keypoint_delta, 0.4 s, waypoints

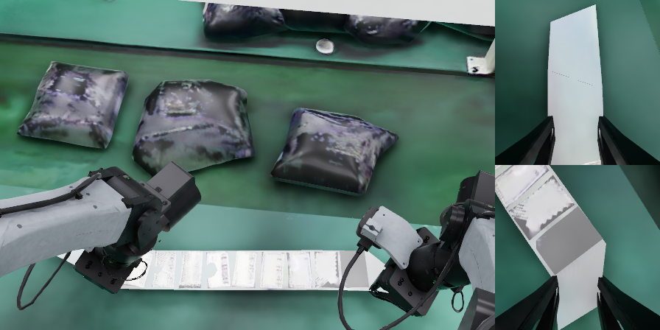R 193 790 289, -39 90 18, 58 9 81, 40. L -208 801 325, -39 90 19, 44 0 90, 45. Camera 828, 0 85 52, 100 0 0

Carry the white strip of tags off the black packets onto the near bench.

R501516492501500499495502491 L498511493500503491503501500
